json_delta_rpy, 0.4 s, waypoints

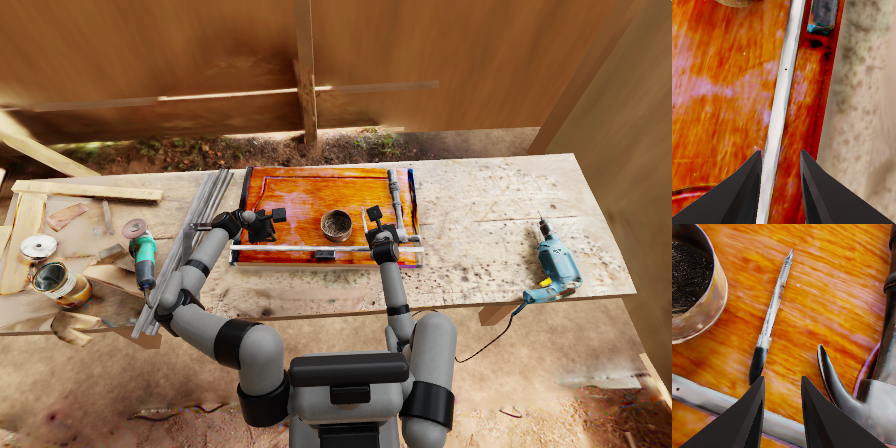R 544 -140 89, 64 13 -76, 31 -95 10, 25. L 525 211 138, 6 -44 -90, -99 -12 -1, 27. Camera -109 20 1234, 52 -2 -85, -5 -100 -1

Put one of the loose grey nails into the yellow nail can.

{"right": {"position": {"x": -28.8, "y": -33.0, "z": 20.8}, "rotation": {"roll": -7.9, "pitch": 6.7, "yaw": 19.3}, "grip": 0.29}, "left": {"position": {"x": 0.0, "y": -0.2, "z": -0.1}, "grip": 0.31}}
